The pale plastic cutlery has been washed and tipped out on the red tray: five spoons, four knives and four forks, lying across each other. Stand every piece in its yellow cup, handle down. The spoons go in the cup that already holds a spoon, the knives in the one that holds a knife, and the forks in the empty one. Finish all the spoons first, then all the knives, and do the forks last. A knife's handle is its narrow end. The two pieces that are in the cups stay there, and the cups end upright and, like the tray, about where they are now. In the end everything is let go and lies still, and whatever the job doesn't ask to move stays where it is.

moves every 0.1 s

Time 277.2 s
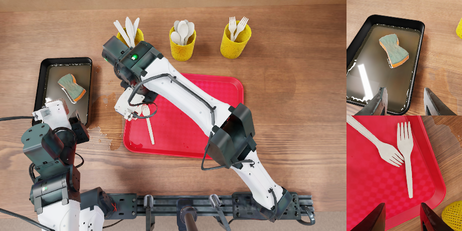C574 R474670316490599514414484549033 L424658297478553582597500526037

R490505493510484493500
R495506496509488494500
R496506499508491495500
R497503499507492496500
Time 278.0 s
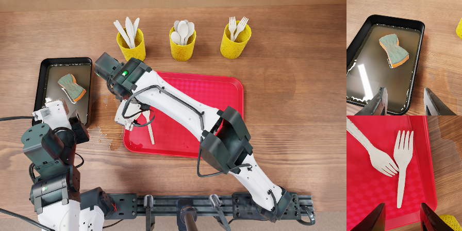C574 R471678315492598521407485534033 L424658297478553582597500526037

R499500500503497499500
R500499500503497499500
R500497500503498499500
R501495499503498499500
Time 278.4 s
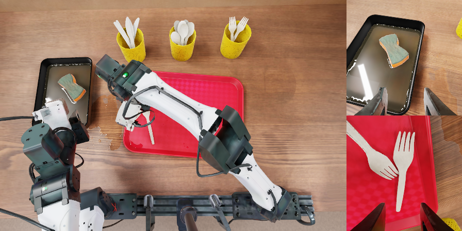C574 R471680315492597521407486533033 L424658297478553582597500526037

R500493499503498499500
R500491499503498499500
R500490500503499499500
R500490500503499499500
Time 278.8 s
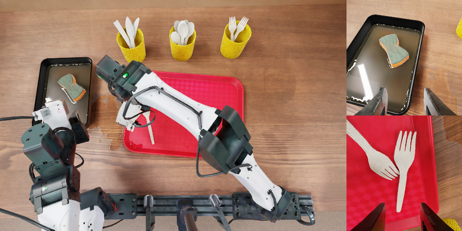C574 R471680315493597522407486533033 L424658297478553582597500526037

R499490499
R497490499
R497490500
R498490501
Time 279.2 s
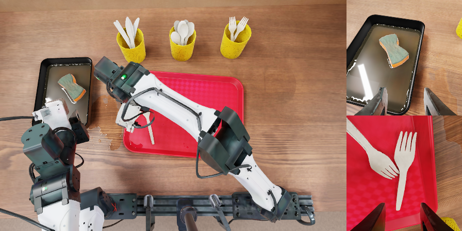C574 R471679315494597523406486532033 L424658297478553582597500526037

R499492502
R499494501
R499495501
R499496501
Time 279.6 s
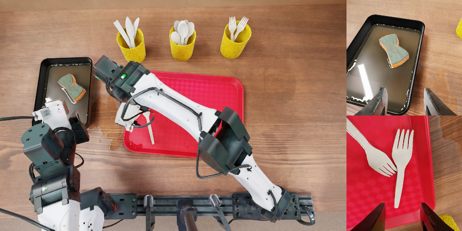C574 R470679315493597524406486532033 L424658297478553582597500526037

R500497500
R500497500
R500497500
R500498500
hold
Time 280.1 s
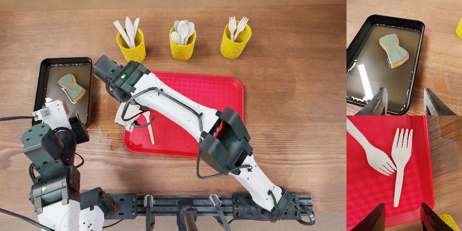C574 R470678315493597524406485532033 L424658297478553582597500526037

hold
hold
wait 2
R501508503501499496506
R502514506503499492506
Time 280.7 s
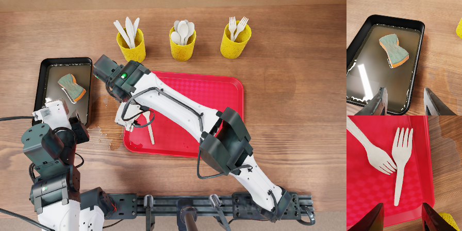C574 R471677316493597525406485531037 L424658297478553582597500526037

R501524511505499488500
R501538514506498484500
R503553511504498482500
R505555510503499483500
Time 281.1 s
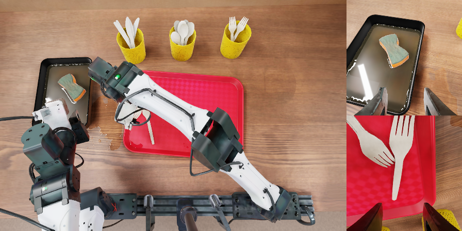C574 R470680319501595531405491530038 L424658297478553582597500526037

R505546508502499488500
R504539506501499492500
R504536503500499494500
R505539500498500493500
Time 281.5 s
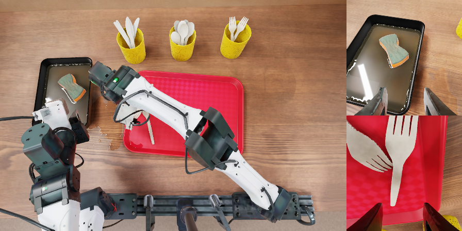C574 R470686322506594534404495529038 L424658297478553582597500526037

R508540498497500493500
R507539498497500493500
R508537497497500493500
R508534498497500493500
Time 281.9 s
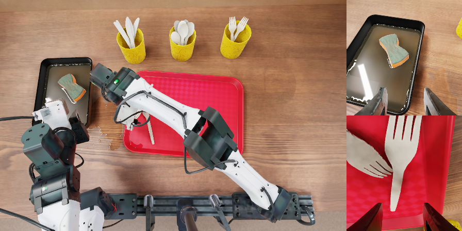C574 R470688322506594534404496529038 L424658297478553582597500526037

R508533497497500493500
R507532498497500494500
R507532497497500494500
R507532497497500494500
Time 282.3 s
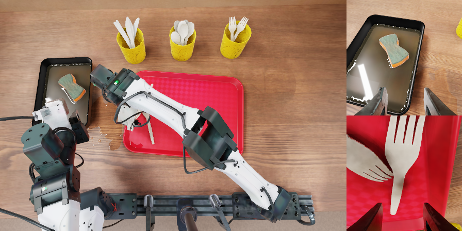C574 R471691322507594534404497529038 L424658297478553582597500526037

R507527497497500494500
R504518498498500496500
R502506500499500498462
R500501500500500500462
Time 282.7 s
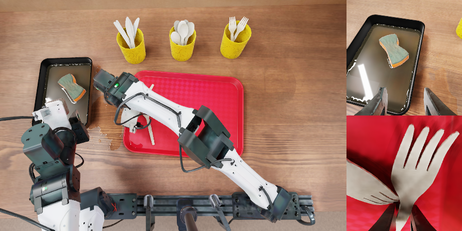C574 R472696321511594532404501529012 L424658297478553582597500526037

R499501501500499500487
R501501500500499500492
R501501500500500500492
R501501499499500500492
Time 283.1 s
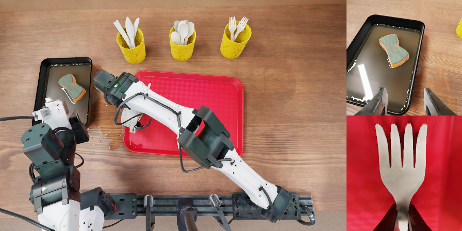C574 R472696321511594532404501529009 L424658297478553582597500526037

R498497502
R495492504
R492483504499501504492
R492473504499502508492
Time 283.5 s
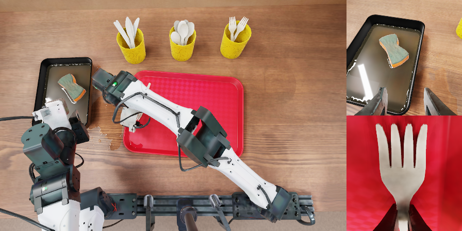C574 R471696321513594531404503529009 L424658297478553582597500526037

R498463497496504512492
R505454492493507516492
R509447490493508518492
R507441490495509520492
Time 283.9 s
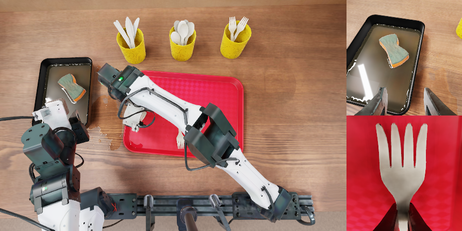C574 R476690318508597523406500533009 L424658297478553582597500526037

R500452494498507517492
R497466495498504512492
R495478497499503509492
R496480499500503507492
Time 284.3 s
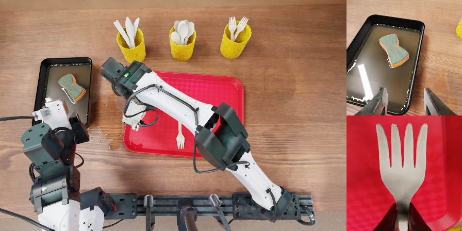C574 R476686317502598520407495536009 L424658297478553582597500526037

R496479500501503507492
R496477501501503507492
R497478502502502506492
R497483502502501505492
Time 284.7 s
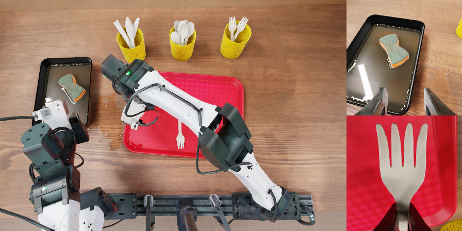C574 R475681317498598521408490537009 L424658297478553582597500526037

R498491501
hold
R501503500
R501503500
R501503500
R501503500
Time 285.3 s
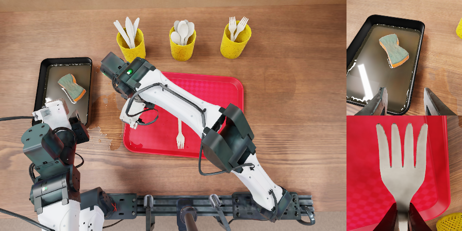C574 R475680317496598521408488538009 L424658297478553582597500526037

R500502500
hold
hold
R500501501498504500492
R500500500496508500492
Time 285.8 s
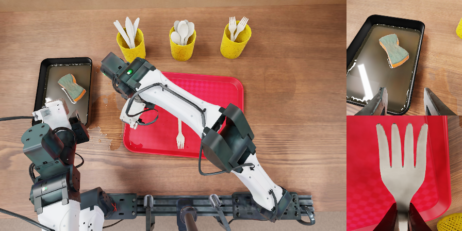C574 R475679317497598521409488539009 L424658297478553582597500526037

R498499501493515502492
R496503502491520504492
R496509501489523504492
R497510499488525505492
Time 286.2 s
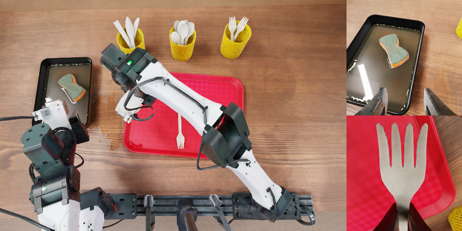C574 R476676317496599515418489556009 L424658297478553582597500526037

R495507499489526506492
R495505498489527507492
R495503498489527508492
R496504497488527508492
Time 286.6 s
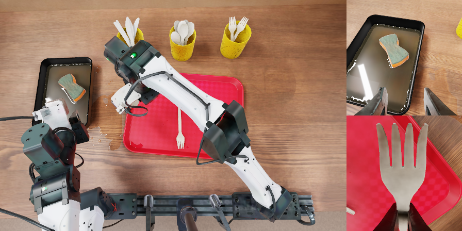C574 R475674318492599509433488574009 L424658297478553582597500526037

R496501497488527508492
R496497496489526509492
R495492496490526510492
R497487495490526510492
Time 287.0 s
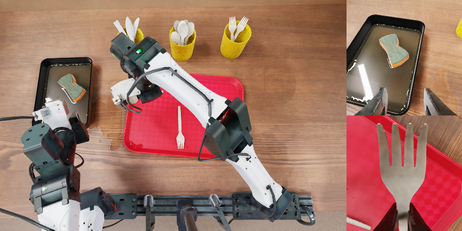C574 R476675317486599501459493591009 L424658297478553582597500526037

R496478496492527512492
R496473497494527513492
R497472496495527514492
R498475495495527513492
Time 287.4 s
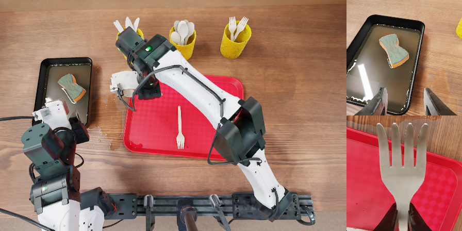C574 R475669318473596503485492599009 L424658297478553582597500526037

R500478496494526512492
R501480497494526512492
R508482504495525512492
R515482509496524511492
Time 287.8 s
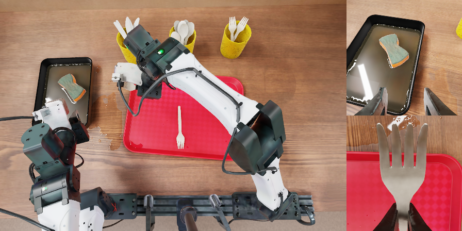C574 R476665319463593509511494599009 L424658297478553582597500526037

R524482516497522511492
R529483520498521510492
R531484522499519510492
R531486523500518510492
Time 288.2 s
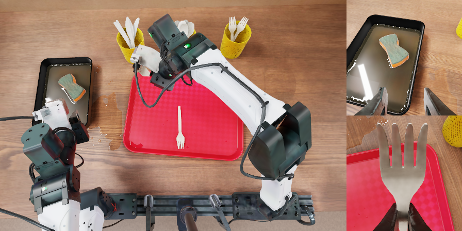C574 R486660327457588519534496594009 L424658297478553582597500526037

R519490513499512507492
R520490513499512506492
R522488516500513507492
R517490512500510506492
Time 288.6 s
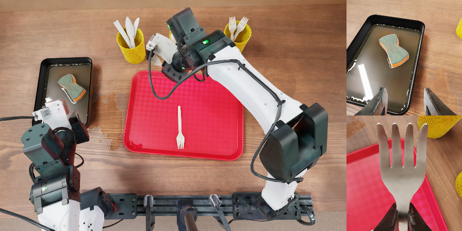C574 R493659333455586525545497589009 L424658297478553582597500526037

R522488516500512505492
R523488518501513505492
R517490513501510504492
R521489515501512504492
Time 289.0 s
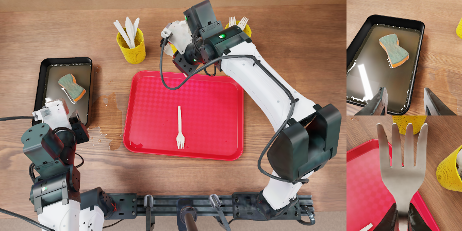C574 R501656339456584532557498582009 L424658297478553582597500526037

R524488518502513505492
R520490515502511504492
R524490517502513503492
R526489520502514502492
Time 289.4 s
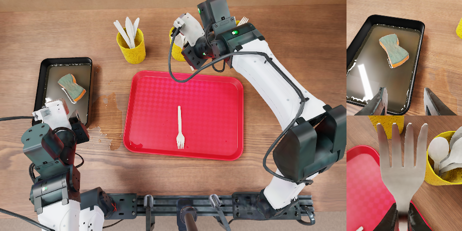C574 R508654345456581539567500574009 L424658297478553582597500526037

R521491516501511501492
R525489520502513501492
R526486523502515501492
R520486520503512501492
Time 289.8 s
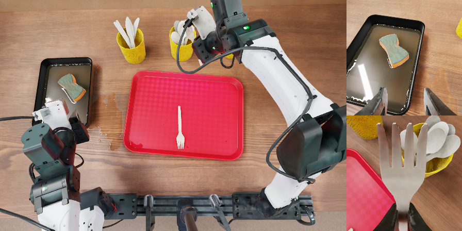C574 R517653350461581544576501565009 L424658297478553582597500526037

R523484525503514500492
R526487527502516500492
R521489523502513500492
R525497525500514499492
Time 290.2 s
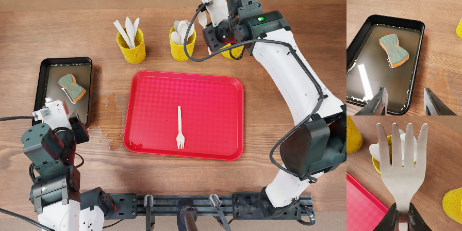C574 R524647356465578552583500556009 L424658297478553582597500526037

R528501527498516498492
R521501523498513498492
R525501525499514498492
R527500528499516499492
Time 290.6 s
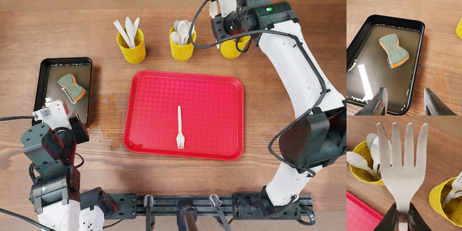C574 R532645362473579555590500544009 L424658297478553582597500526037

R522502524499513499492
R526503525499515499492
R529502526498516498492
R523502523499513498492
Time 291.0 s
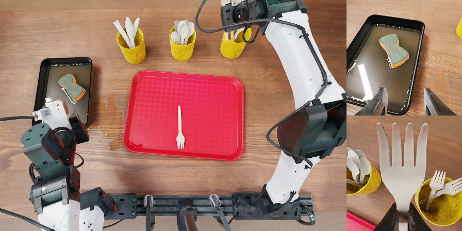C574 R540644369481579558595500531009 L424658297478553582597500526037

R526503525499514499492
R528503526499515499492
R530508529499514499492
R531514527499512498492
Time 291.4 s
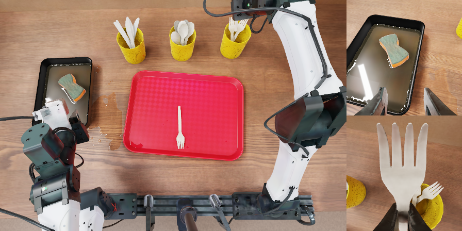C574 R548642376488579560598500519009 L424658297478553582597500526037

R523524519499508498492
R515530513498505498492
R507536507498503498492
R504543502496502498492
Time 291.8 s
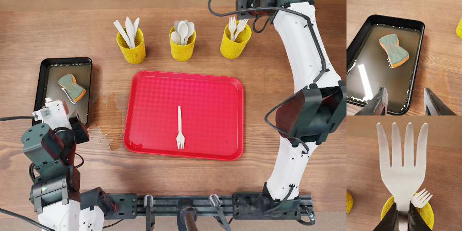C574 R553649380491578561599500515009 L424658297478553582597500526037

R504545498496502498492
R504537497498502499492
R504531496
R504521496
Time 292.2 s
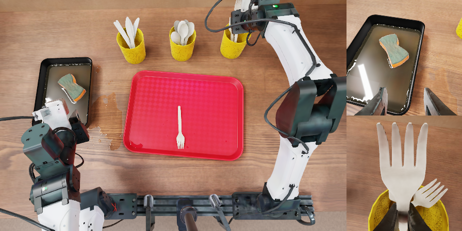C574 R553664379491581558599500514009 L424658297478553582597500526037

R504511498
R503506498
R503502499502502499492
R503501499
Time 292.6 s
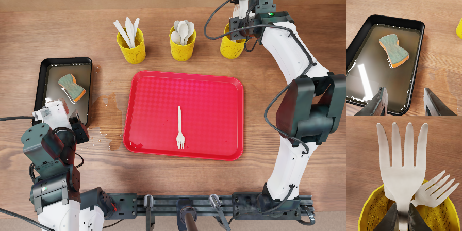C574 R553670378491581558599500514009 L424658297478553582597500526037

R503499500502502499492
R503497500502502499492
R503498500
R503499500502502499492
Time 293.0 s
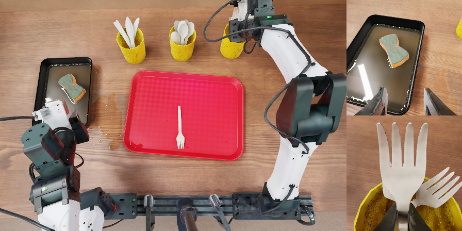C574 R553673378491581558599500514009 L424658297478553582597500526037

R503498500
R503497500
R503494501
R503494501
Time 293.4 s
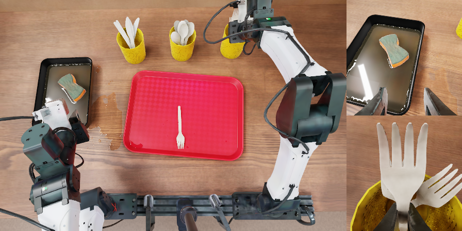C574 R553674377491581558599500514009 L424658297478553582597500526037

R503493501
R503493501
R503493501
R503493501
R502493501
R502494500502501499525
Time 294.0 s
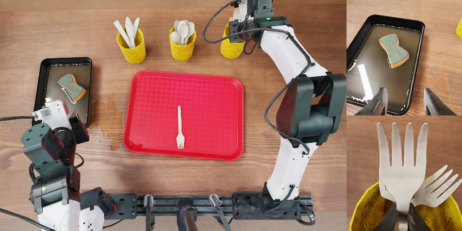C574 R554673378493580559599500513012 L424658297478553582597500526037

R501497500501500499525
R500500499500500500518
hold
R499502500
